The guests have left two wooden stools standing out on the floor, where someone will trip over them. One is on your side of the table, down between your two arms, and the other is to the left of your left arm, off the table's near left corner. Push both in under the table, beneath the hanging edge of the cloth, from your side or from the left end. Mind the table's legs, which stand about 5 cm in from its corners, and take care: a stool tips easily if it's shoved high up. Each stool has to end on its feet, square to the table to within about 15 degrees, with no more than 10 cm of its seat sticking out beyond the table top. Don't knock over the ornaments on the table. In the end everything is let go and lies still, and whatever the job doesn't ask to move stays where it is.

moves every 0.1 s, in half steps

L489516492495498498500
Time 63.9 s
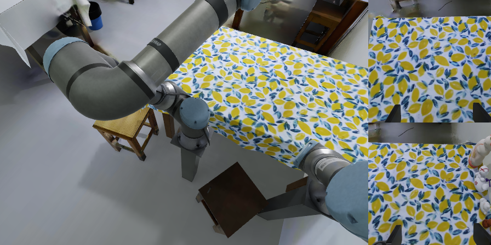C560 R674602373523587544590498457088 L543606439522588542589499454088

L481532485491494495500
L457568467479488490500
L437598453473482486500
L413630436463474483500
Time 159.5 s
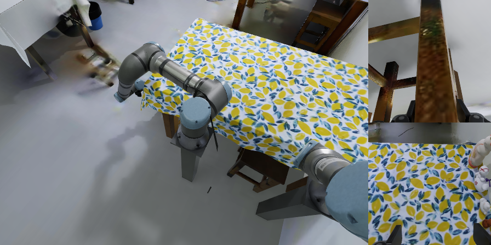C560 R674602373523587544590498457088 L449817506567571524468499595053

L521506497497500499514
L530506497497500499513
L531504496
L529504490497508499500
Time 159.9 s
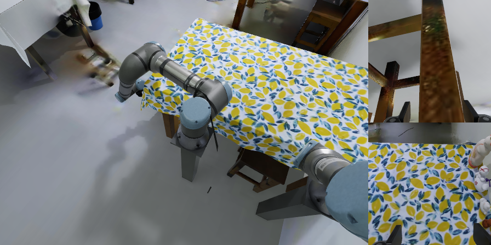C560 R674602373523587544590498457088 L451817506566571523468499595067

L526502485497518499500
L519502480497524499500
L500500500500500500500
hold
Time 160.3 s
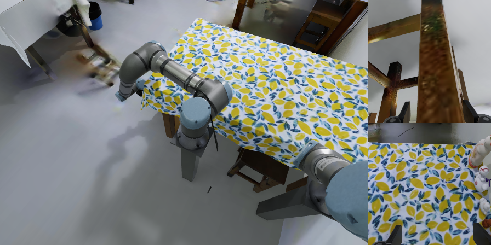C560 R674602373523587544590498457088 L452817505567571521471499596067

hold
L499500503500494500500
hold
hold
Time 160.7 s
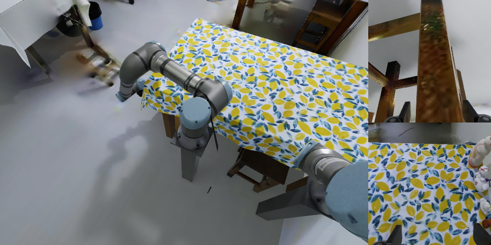C560 R674602373523587544590498457088 L452817506567571522469499595067

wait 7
L501502497
L503502496500504500500
L504502494
L505502493499506498500
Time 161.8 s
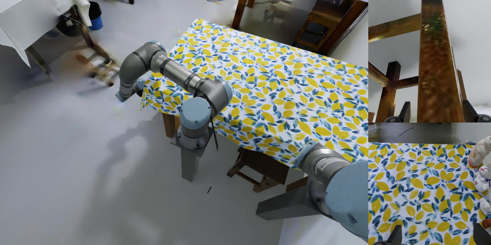C560 R674602373523587544590498457088 L452817505567571522470499595067

L505500491499508498500
L507500488499510498500
L508502485499512498500
L510502484497512499500
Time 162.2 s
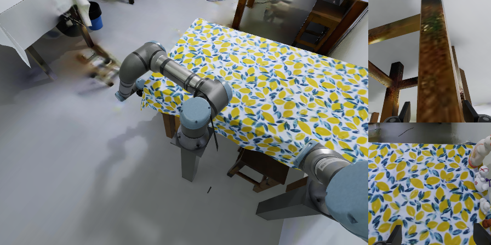C560 R674602373523587544590498457088 L452817504568571520473499596067

L511502481497514499500
L513504480497514499500
L514504478499514498500
L515504477499516498500
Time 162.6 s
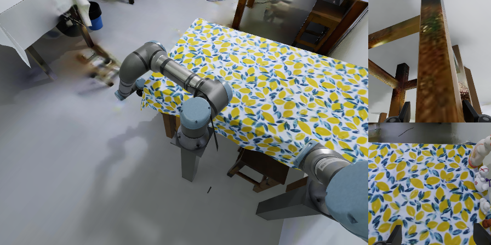C560 R674602373523587544590498457088 L453817502569571515479500598067

L514504475500516500500
L514502473500516500500
L511502472500518500500
L510502471499518498500
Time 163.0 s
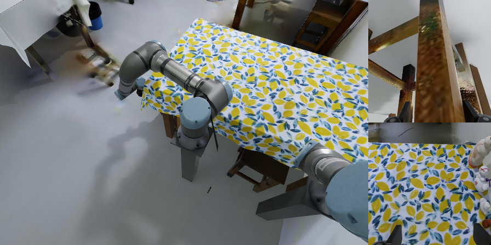C560 R674602373523587544590498457088 L454817500569571512484499599067

L510502471499518498500
L510502471499518498500
L510502471500516500500
L511502472498516501500
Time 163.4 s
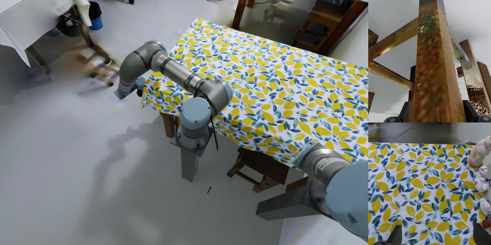C560 R674602373523587544590498457088 L454817496570571506492499600067

L511502472498516501500
L510504471497518499500
L510504471499518498500
L510504471499518498500
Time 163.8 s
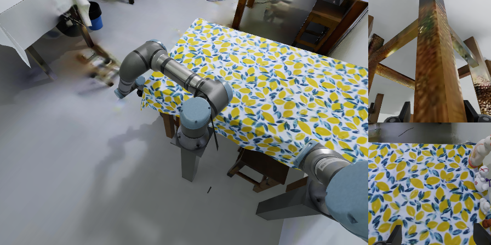C560 R674602373523587544590498457088 L455817493570571501499500600067

L510504471500518500500
L512504470500518500500
L512504470500518500500
L512502470497518499500
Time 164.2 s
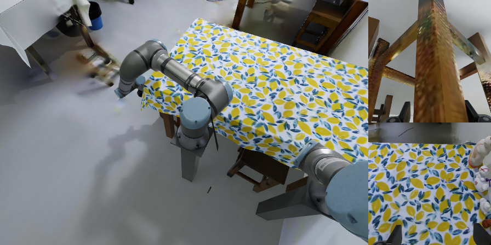C560 R674602373523587544590498457088 L456817490570571496506499600067

L512502470497516499500
L512502470497516499500
L511502472499516498500
L513502471499516498500
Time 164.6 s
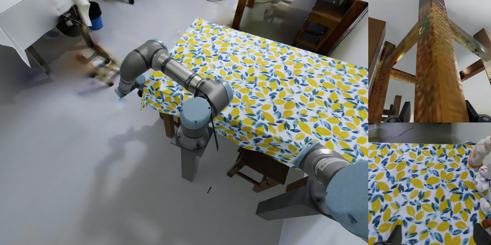C560 R674602373523587544590498457088 L456817487570571491513500599067

L512502479499512498500
L510502484500508500500
L508502489
L508502494
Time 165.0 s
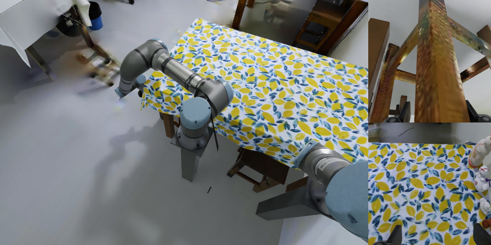C560 R674602373523587544590498457088 L457817485569571488517500599067

L507502496
L505502497
L505502497
L505502497
L506502499
L506502499
L506502499
L506502499
L506502499
L506502499
L506502495499502498500
L507502492
L510502488499506498500
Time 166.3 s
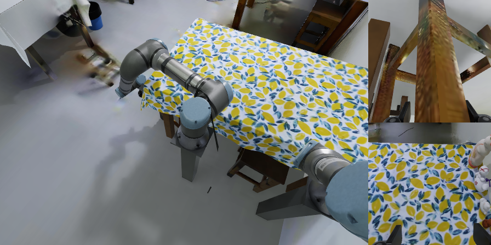C560 R674602373523587544590498457088 L457817484569571488518499598067

L510502484499506498500
L513502480497508499500
L514502478497508499500
L514502475497510499500
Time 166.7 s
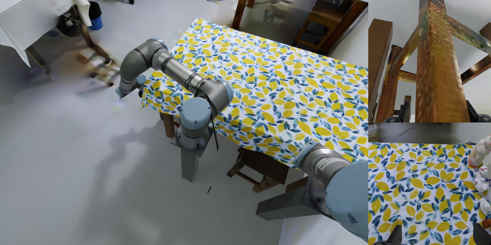C560 R674602373523587544590498457088 L458817483569571486521500598067

L516502474500510500500
L515502472500510500500
L517502471500510500500
L515502472500510500500
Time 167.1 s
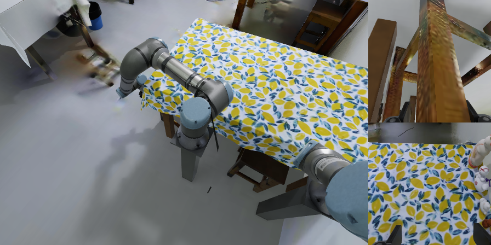C560 R674602373523587544590498457088 L459817480568571483525500597067

L517502471499510498500
L517502471499512498500
L516504470499512498500
L516504470499512498500
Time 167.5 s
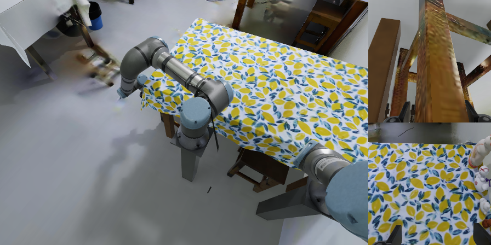C560 R674602373523587544590498457088 L460817477568571480528500596067

L516502470500512500500
L516502470500510500500
L516502470498510501500
L517502471498510501500
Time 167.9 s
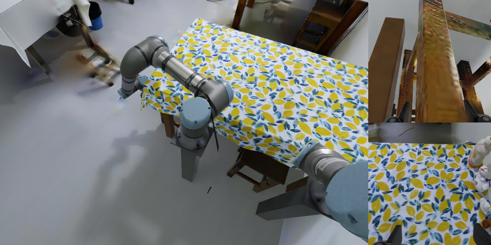C560 R674602373523587544590498457088 L461817473566571477533500594067

L517502471498510501500
L517502471499510498500
L517502471499512498500
L517502471499512498500
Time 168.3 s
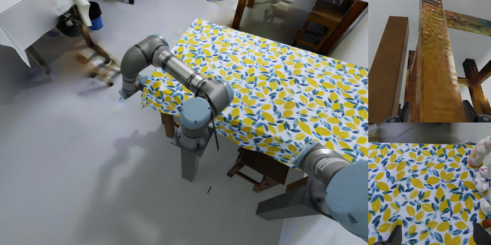C560 R674602373523587544590498457088 L463817470565571474537500593067

L516502470499512498500
L516502470500512500500
L516502470500510500500
L517502471500510500500
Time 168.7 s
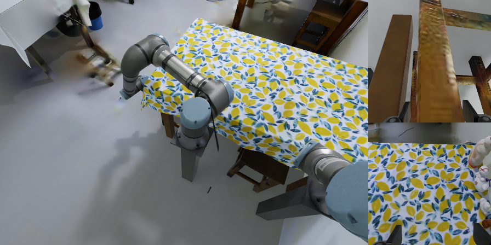C560 R674602373523587544590498457088 L464817467564571471542500591067

L515502472500510500500
L514502480500508500500
L511502486
L509502491
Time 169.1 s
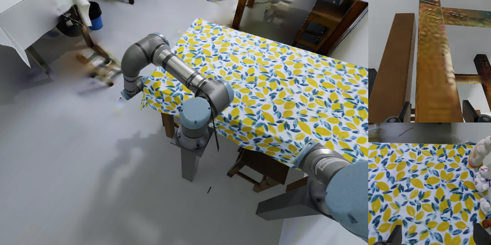C560 R674602373523587544590498457088 L465817464563571469545500589067

L506502495
L507502496
L505502497
L505502497
L505502497
L505502497
L505502497
L505502497
L505502497
L505502497
L505502497
L496500502
L490500507
L472494516499500498512
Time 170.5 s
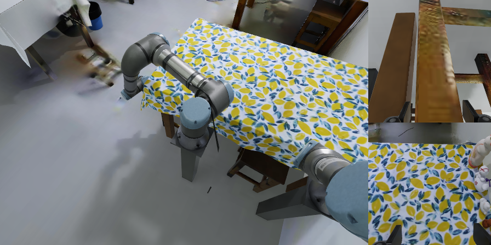C560 R674602373523587544590498457088 L465817464563571468545500589067

L454488525499500498512
L434476534499498498521
L420464541499498498521
L413452545500498500513
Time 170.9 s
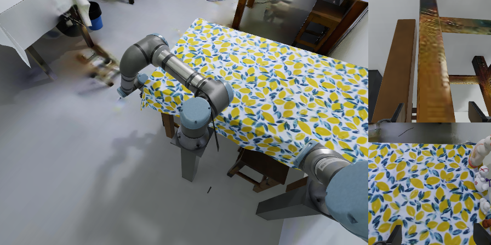C560 R674602373523587544590498457088 L457813468563571469545500589082

L411444546500500500509
L424444540
L433448535
L452460526
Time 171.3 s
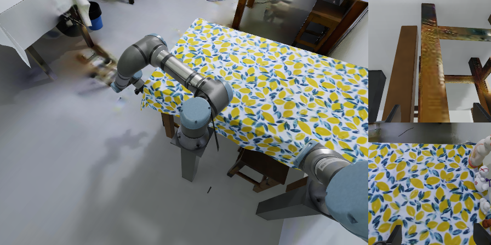C560 R674602373523587544590498457088 L448807473563571468545500589088

L469474518
L482486509
L491494504
L495496503
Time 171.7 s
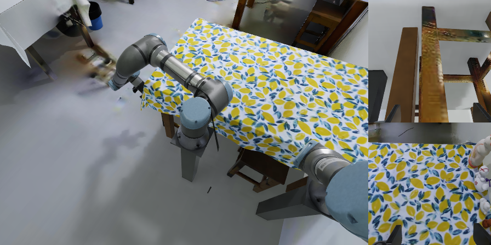C560 R674602373523587544590498457088 L445805475563571468545500589088

hold
hold
hold
hold
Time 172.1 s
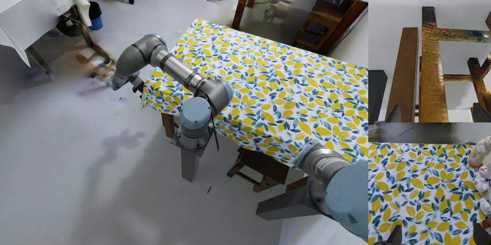C560 R674602373523587544590498457088 L445805475563571468545500589088

hold
hold
hold
hold
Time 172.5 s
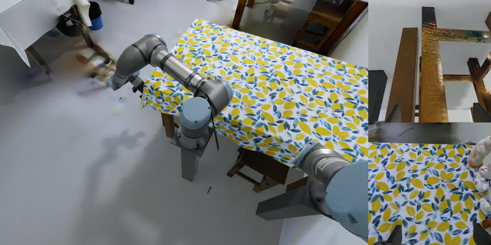C560 R674602373523587544590498457088 L445805475563571468545500589088

hold
hold
hold
hold
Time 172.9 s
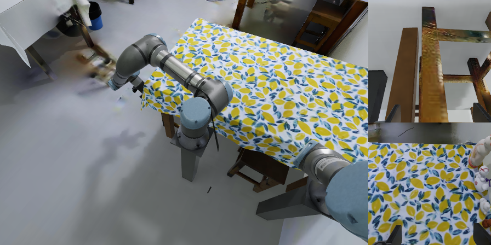C560 R674602373523587544590498457088 L445805475563571468545500589088

done
